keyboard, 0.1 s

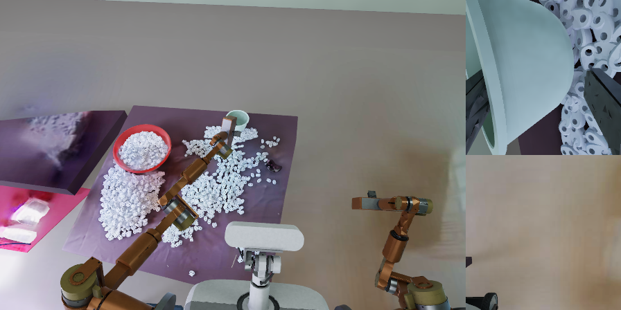R 543 1195 391, 2 96 29, 100 0 -7, 84. L 7 1294 823, 30 70 65, -19 71 -67, 42. Camera 1358, 0 89 46, 100 0 0

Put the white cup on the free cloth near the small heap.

L> f1 s1 x6
